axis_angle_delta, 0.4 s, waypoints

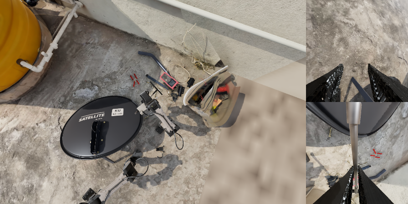R 260 -249 260, 34 4 -94, 94 -3 33, 12. L 80 534 293, 24 53 -81, 96 -4 26, 57. Camera 95 -166 1301, 12 -12 -99, -74 -68 0

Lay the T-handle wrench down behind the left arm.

right position: -3.6 10.4 8.9; rotation: 0.13 -0.71 0.69 30.6; gripper: 0.0
left position: -5.5 -0.3 -0.6; rotation: -0.18 0.18 0.97 24.1; gripper: 5.6
